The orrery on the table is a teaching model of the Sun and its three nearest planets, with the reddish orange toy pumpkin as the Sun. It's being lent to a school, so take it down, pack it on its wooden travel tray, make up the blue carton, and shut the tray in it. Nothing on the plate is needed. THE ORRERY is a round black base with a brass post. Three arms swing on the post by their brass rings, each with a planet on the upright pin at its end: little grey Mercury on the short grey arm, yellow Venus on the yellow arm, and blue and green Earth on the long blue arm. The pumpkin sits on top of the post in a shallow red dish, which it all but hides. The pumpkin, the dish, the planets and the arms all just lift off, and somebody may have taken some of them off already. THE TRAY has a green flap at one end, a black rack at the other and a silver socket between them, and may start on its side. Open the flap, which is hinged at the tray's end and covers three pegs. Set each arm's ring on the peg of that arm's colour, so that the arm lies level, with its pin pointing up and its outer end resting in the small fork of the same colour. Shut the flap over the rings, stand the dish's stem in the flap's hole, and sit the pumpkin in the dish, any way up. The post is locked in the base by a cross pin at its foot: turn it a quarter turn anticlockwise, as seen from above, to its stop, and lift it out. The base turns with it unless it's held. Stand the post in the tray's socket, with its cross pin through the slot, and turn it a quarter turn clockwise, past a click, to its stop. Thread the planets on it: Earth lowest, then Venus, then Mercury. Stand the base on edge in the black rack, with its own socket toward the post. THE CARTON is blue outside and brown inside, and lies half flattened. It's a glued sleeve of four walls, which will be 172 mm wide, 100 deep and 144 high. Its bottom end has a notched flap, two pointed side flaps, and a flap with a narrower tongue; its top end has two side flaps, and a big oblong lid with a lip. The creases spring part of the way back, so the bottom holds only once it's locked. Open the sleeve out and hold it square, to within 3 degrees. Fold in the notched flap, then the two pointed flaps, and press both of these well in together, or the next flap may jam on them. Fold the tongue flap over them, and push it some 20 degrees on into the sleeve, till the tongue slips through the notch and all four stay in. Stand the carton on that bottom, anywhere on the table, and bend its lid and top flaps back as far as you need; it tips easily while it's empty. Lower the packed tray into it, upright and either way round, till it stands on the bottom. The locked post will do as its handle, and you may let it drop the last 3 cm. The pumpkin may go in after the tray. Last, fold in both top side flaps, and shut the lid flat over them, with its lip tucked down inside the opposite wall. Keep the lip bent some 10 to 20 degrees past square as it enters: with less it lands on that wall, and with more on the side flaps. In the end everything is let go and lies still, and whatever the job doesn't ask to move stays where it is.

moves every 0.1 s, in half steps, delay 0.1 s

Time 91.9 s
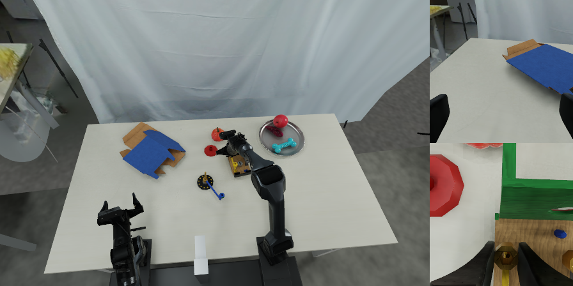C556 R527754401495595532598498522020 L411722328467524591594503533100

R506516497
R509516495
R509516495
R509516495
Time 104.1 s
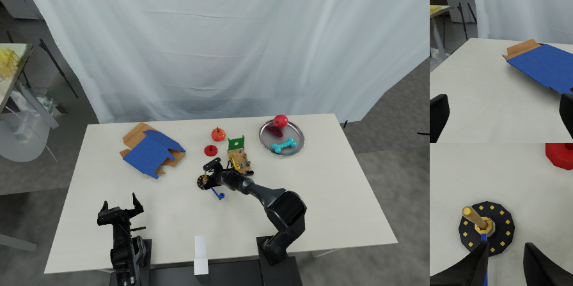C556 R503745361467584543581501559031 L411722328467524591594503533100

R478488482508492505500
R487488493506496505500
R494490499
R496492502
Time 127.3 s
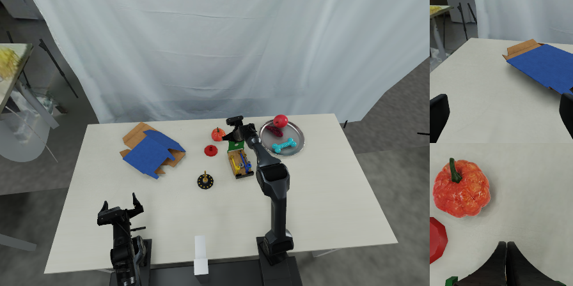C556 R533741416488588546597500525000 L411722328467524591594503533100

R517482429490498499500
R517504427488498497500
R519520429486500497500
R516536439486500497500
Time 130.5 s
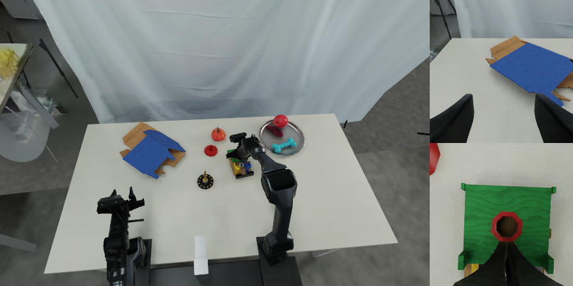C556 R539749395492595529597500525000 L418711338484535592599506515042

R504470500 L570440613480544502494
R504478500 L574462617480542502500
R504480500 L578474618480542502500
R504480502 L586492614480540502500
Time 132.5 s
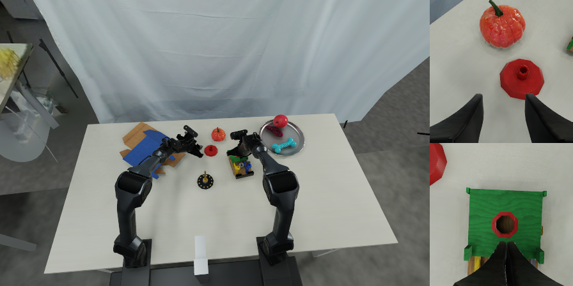C556 R539745395492595529597500525000 L490744406550570550569502428037

L554532507496514498500
L532514501498510498500
L520502496498506498500
L515496493
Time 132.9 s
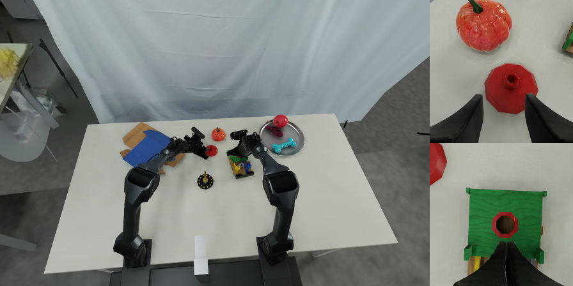C556 R539745395492595529597500525000 L493747407552571548567502425037

L515494493
L513494493
L513494493
L509496495
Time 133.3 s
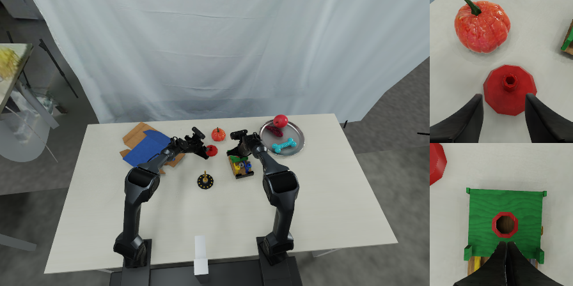C556 R539745395492595529597500525000 L494747407552571547566501425037

L506498497
hold
hold
hold
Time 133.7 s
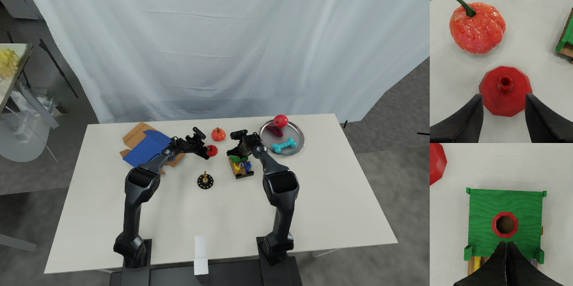C556 R539745395492595529597500525000 L495747407553571547565501424037

hold
L505510507500514500500
L509520513500528500500
L512528517500540502500
L509534517500544502500
L508534519502542502500
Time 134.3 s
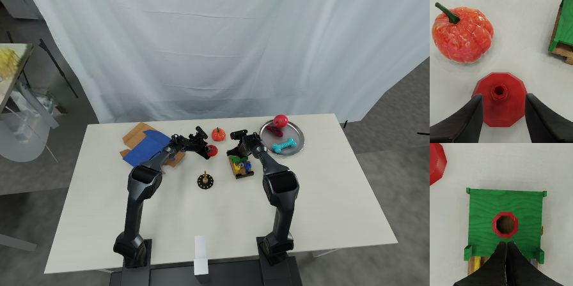C556 R539745395492595529597500525000 L499750409561571536551500414037

L509532517502538502500
L505524511502528502500
L503520506500518502500
L504518504502510504500
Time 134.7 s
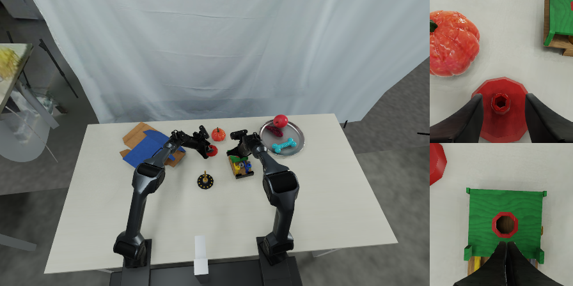C556 R539745395492595529597500525000 L501754411567570525536499407037

L503516506502506502500
L502514504
L502512504
L503512506
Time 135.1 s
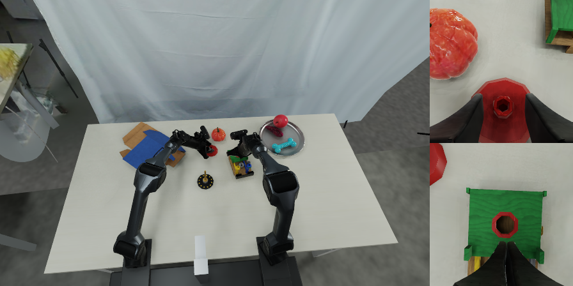C556 R539745395492595529597500525000 L502756412567571524535499406037

L505514507
L506512503
L504510500
L502504500
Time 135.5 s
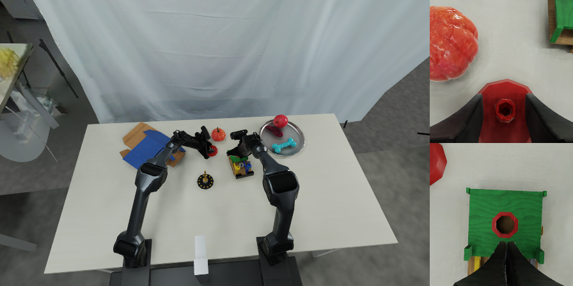C556 R539745395492595529597500525000 L503758412567571524534499406037

L500502502502500502495
L498502502502500502495
L498502502502500502494
L498502502502500502494
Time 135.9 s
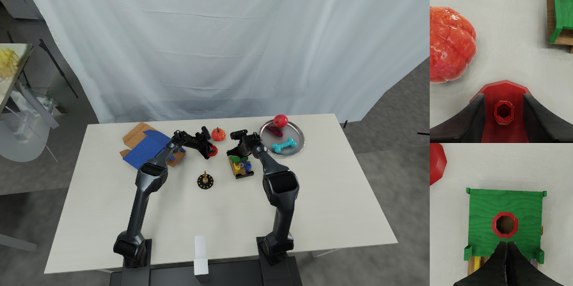C556 R539745395492595529597500525000 L503758412567571524534500406031

L498502500500500502494
L498502500500500502494
L500500500500500500494
L500498500500500500494
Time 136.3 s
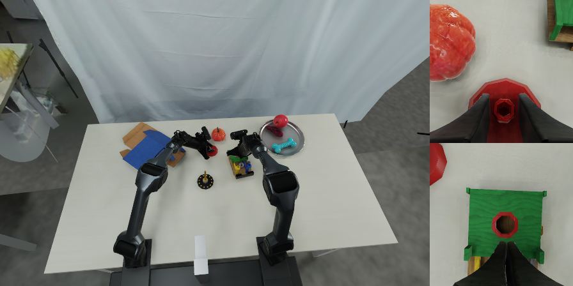C556 R539745395492595529597500525000 L503759412566571524534500406022

L500498500500500500494
L500498500500500500494
L500498500500500500494
L500498500500500500495
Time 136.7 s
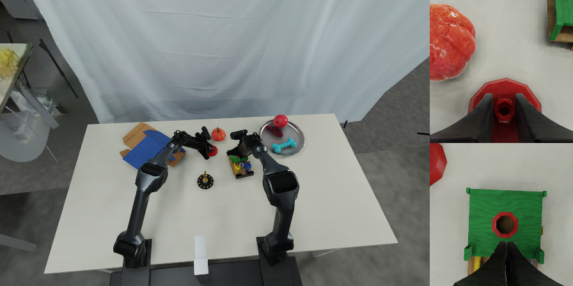C556 R539745395492595529597500525000 L503759412566571524534500406018

L500498500500500500495
L500498502500500500507
hold
hold
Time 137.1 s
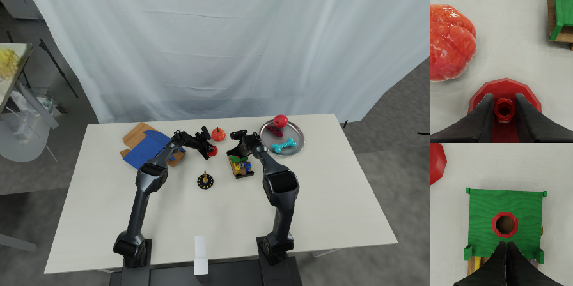C556 R539745395492595529597500525000 L503758413566571524534501406018

hold
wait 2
L500484498
L500464498
L500434496
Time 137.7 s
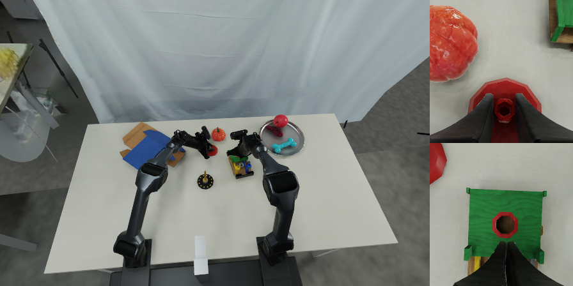C556 R539745395492595529597500525000 L503758413565572524534500406018

L500406498
L500422498
L500452498
L500480498
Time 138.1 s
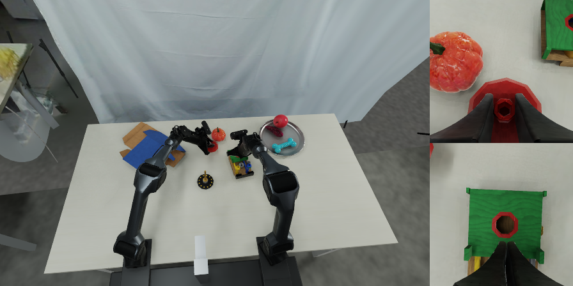C556 R539745395492595529597500525000 L503747413566571524534500406018

L500494498
L500494498
L500494500
L500494500
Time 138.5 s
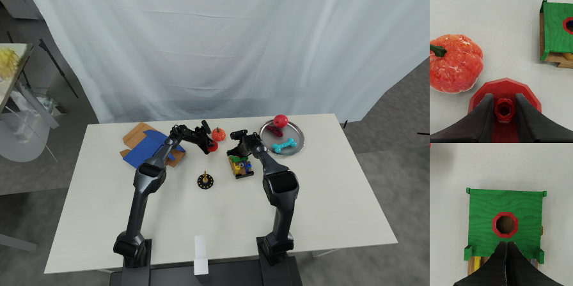C556 R539745395492595529597500525000 L503747413566572524534500406018

L500494500
L500494500
L500496500
hold
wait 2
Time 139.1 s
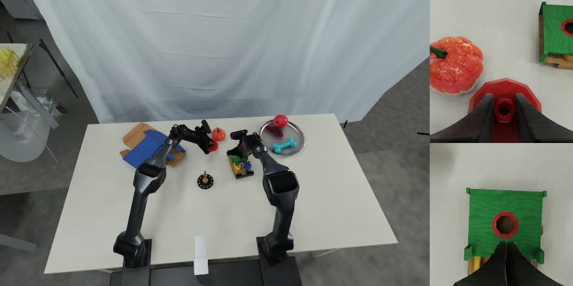C556 R539745395492595529597500525000 L503746413566571524534500406018

hold
R478484504492514517540 L486486501485488489500
R455466508485528533540 L474472502472476477500
R439454510478540546540 L466458499459468468500
R433452508473544550540 L458452502455462464500
R433456506469546551540 L458454502453462464500
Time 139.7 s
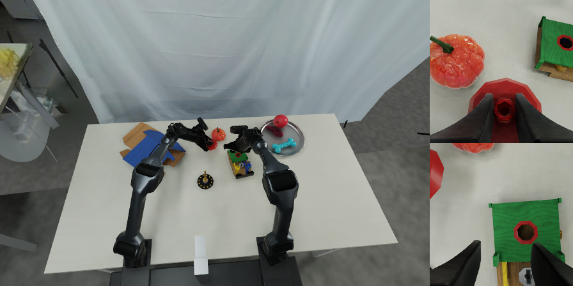C556 R530737397477594525597522507060 L499740412571566522545480413018

R433456506469544551535 L460456500453464464500
R433454506469544551518 L462456499451464463500
R433452506471544550506 L462456499451464463500
R433452508471544550500 L462456499451464463500
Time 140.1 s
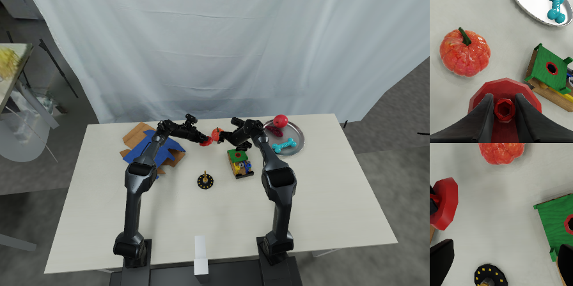C556 R519729399457588520586547479094 L493732413578558522555452432018

R433452510471544550500 L462454501453464464500
R433450512471544552500 L462454501453464464500
R431450512471544552500 L462454501453464464500
R431448512471544552500 L462454501453464464500
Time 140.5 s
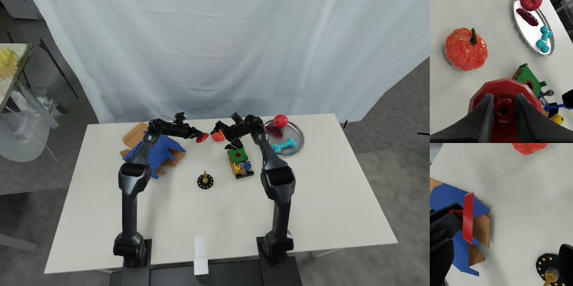C556 R507719401439577521562562452094 L488725413583549526556428459018

R430448514471544552500 L462454501453464464500
R428446516473544552500 L462454503453464464500
R426444515473544552500 L460454502453464464500
R428446516473544550500 L460454502453464464500
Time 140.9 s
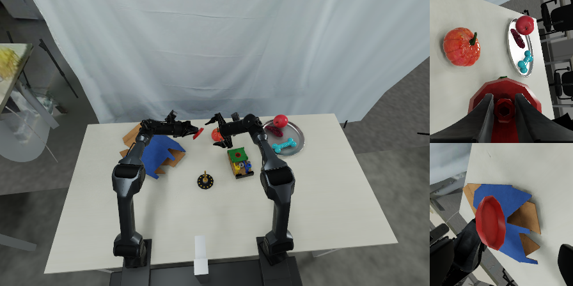C556 R497710404426561528529566431094 L482717413585541532546412490018

R428444514473544550500 L460454502453464464500
R437450510476542546500 L459454504453462464500
R443454509478538542500 L459454504453462464500
R457468506483528533500 L461460506459464466500
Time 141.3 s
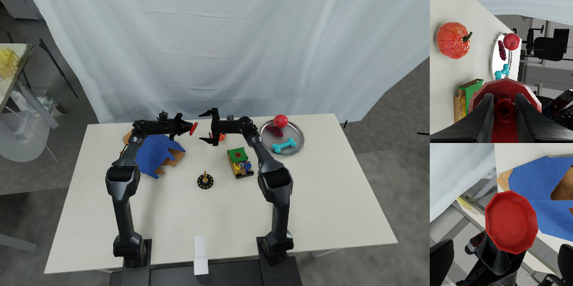C556 R486701407420545539495560420094 L476709413585534539528406521018

R471478505486520523500 L461464508463466470500
R486490503491512513500 L469476511472474477500
R492498499493506505500 L473484510479480484500
R494502495 L481494508489486489500
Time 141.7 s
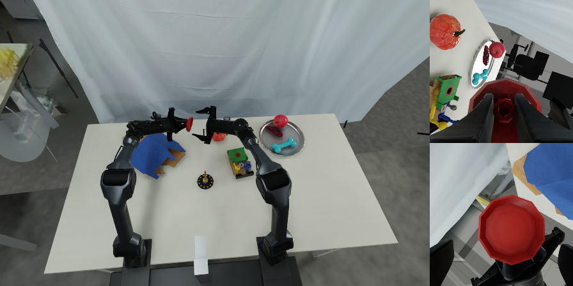C556 R483698408419540544483555418094 L472703414584531545512409540018

R496502496 L487500509495490493500
R496502496 L489502509496494496500
R496502496 L491502509
R496502496 L491502507
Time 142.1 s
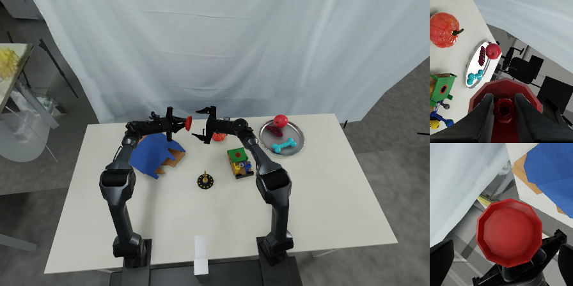C556 R482698408419540544482554418094 L472703414583530546509410542018

R498502496 L491502507
R500504498 L491502507
L493502505
L498502504
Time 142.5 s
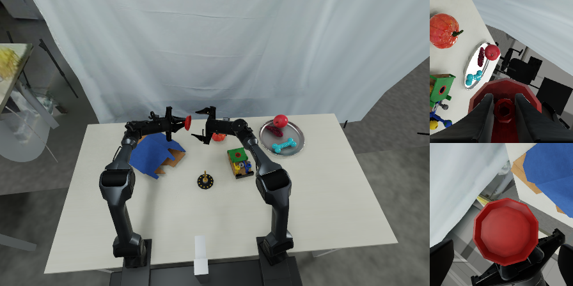C556 R482698408419540544482554418094 L471703414583530548508410542018

L500504502
L500504502
hold
hold
hold
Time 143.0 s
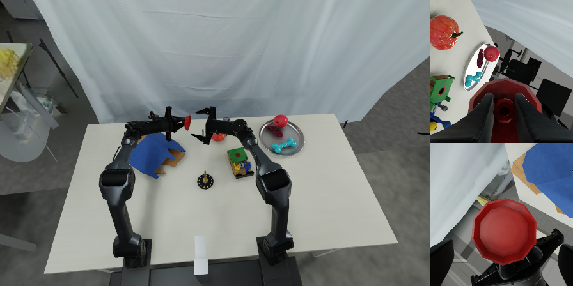C556 R482698408419540544482554418094 L471703414583530548508410543018

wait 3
R487508511
R474516518
R468520523
R476516518
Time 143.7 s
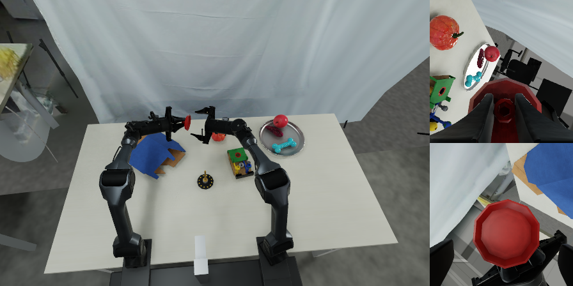C556 R480700410420540544482554418094 L471703415583530548508410543018

R478512516
R481508514
R482508516
R485508513
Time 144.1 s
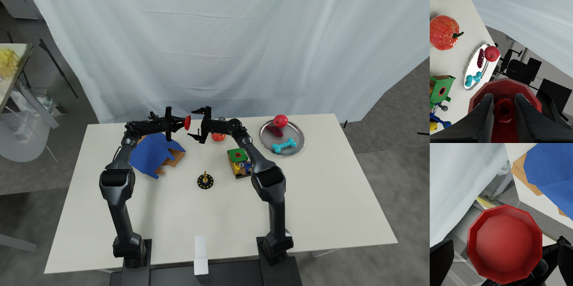C556 R476702411419540543482554417094 L471703415583530548508410543018

R483508510
R483508510
R483508512
R487506511
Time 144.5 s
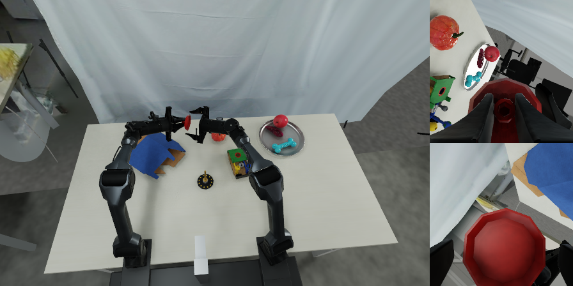C556 R474703412419540543482553417094 L471703415583530548508410543018

R491504509
R495502506
R495502506
R496500504
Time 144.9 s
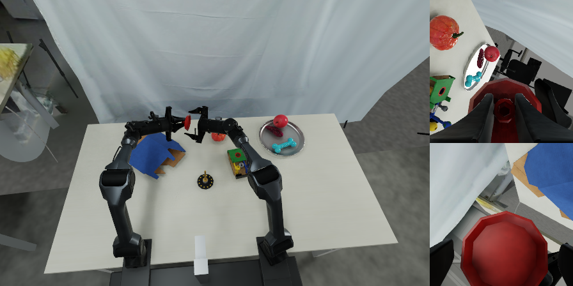C556 R474703413419540543482553417094 L471703415583530548508410543018

R496500504500500498495
R498500504500500498495
R500500502500500500494
R500502500500500500494
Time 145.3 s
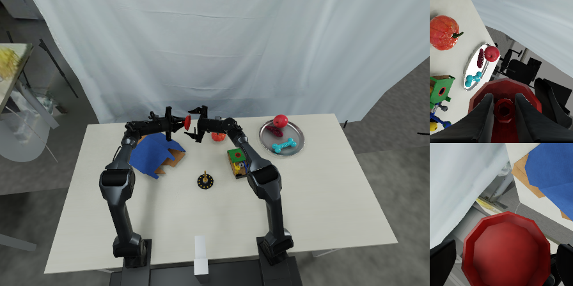C556 R473703413420541544482554418088 L471703415583530548508410543018

R500502500500500500494
R500502500500500500494
R500502500500500500494
R500502500500500500494
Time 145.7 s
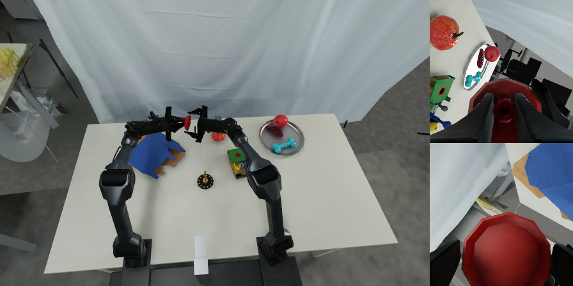C556 R473703413420541544482554418079 L471703415583530548508410543018

R500500500500500500494
R500502500500500500494
R500500500500500500494
R500500500500500500494
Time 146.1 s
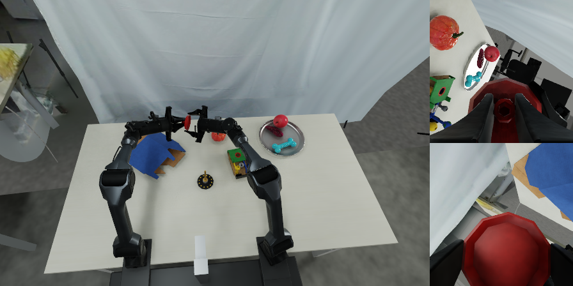C556 R473703413420541544482554418074 L471703415583530548508410543018

R500500500500500500495
R500500500500500500495
R500500500500500500507
hold
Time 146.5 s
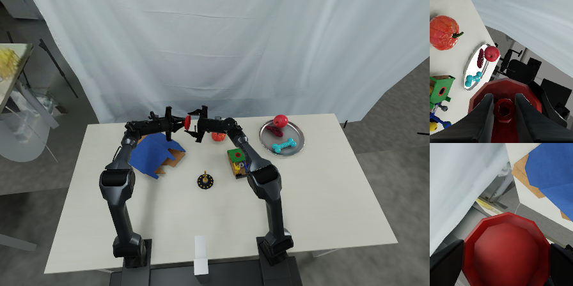C556 R473703413420541544482554418074 L471703415583530548508410543018

hold
hold
L500500500502500502518
L500500500502500502518
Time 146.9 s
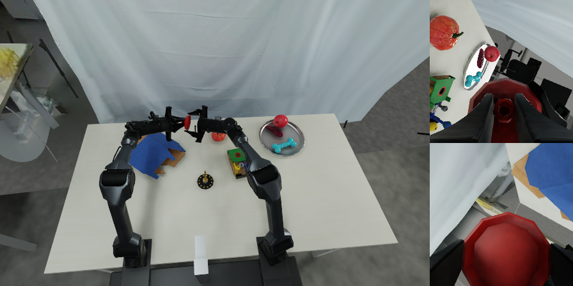C556 R473703413420541544482554418074 L471703415583530548508410543025

L500500500502500502511
hold
L485494489
L468490479
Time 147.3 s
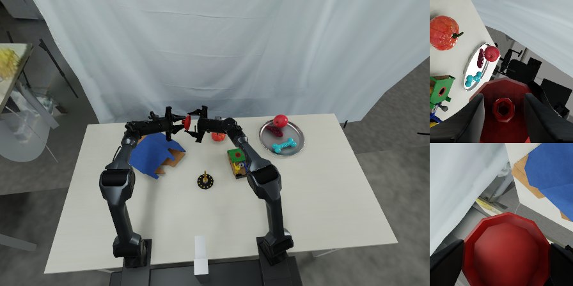C556 R473704413420541544482554418074 L470703415583530548508410542035

R525510494509488485500 L445482467
R549522490519476468500 L432478456
R570534486526466454500 L461496446507498533540
R580536485529460448500 L493514443514492566540
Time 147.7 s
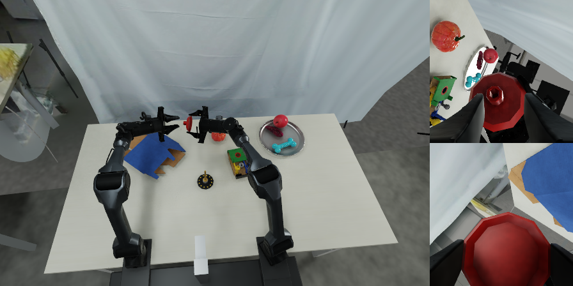C556 R478708412421548539497561420074 L460700410580531551509409541049

R580530483531460449500 L515528443524490589540
R578524483533460449500 L523532448531490595531
R580524483533460449500 L519536449538496590518
R580526483533460449500 L514538453542500586506
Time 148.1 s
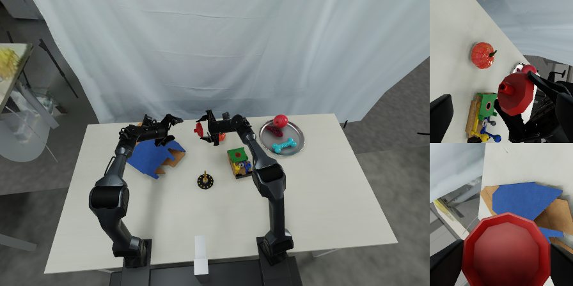C556 R490714409429563531531568434074 L464703400556557560553419527098

R582528483531460449500 L512536453549508583500
R584530484531460447500 L514534455553514579500
R584534484529460446500 L516530455560520574500
R586536484529462446500 L520528454564526568500
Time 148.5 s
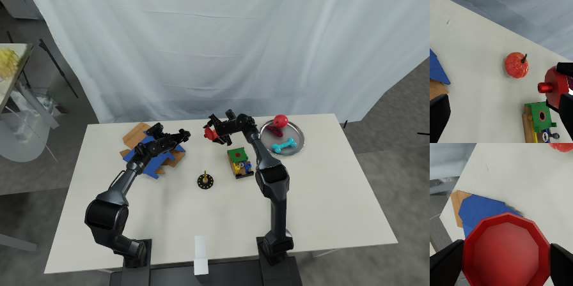C556 R501720407441575529562565457074 L467710392535560572585447502098

R586536484529462446500 L522528454563534562500
R586534484529462446500 L526528452557542557500
R587530490531462447500 L529530450552548549500
R587528492533462447500 L529532448548552543500
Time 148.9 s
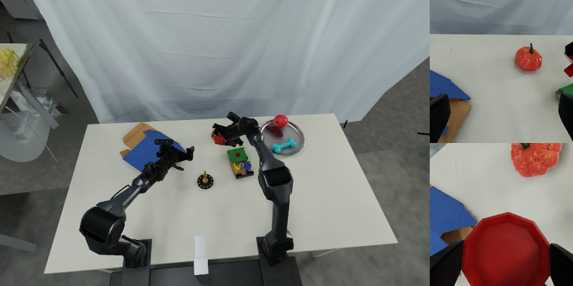C556 R514726403457586529585549482074 L470717384534548581594482472098

R587528494533462447500 L533534445543556532500
R587528494533462449500 L537538443538558524500
R587528496533462449500 L535542443529558513500
R589528496533462447500 L534548441521560508500
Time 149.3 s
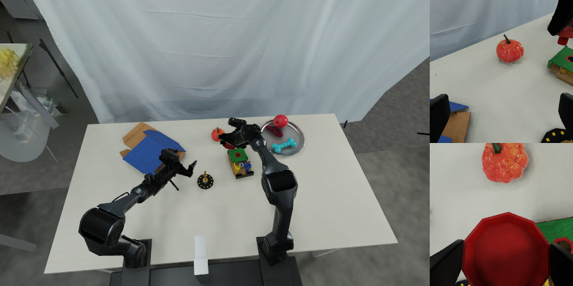C556 R526733401473590535596525509074 L474723376552537577581508442098

R572540499528470456500 L534556437510562499500
R558552501523476466500 L536560433503564492500
R536552503516488481500 L534556437493560483500
R522546506509494491500 L530550438488556479500
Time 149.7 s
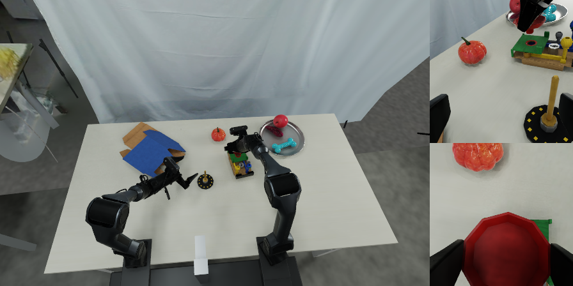C556 R535741400485589543597504525074 L479732368574533558558511419098

R513536507506498497500 L523536450488544479500
R511534507 L518524461490534483500
R510522503 L512510477493520487500
R510512503 L507502487495510491500
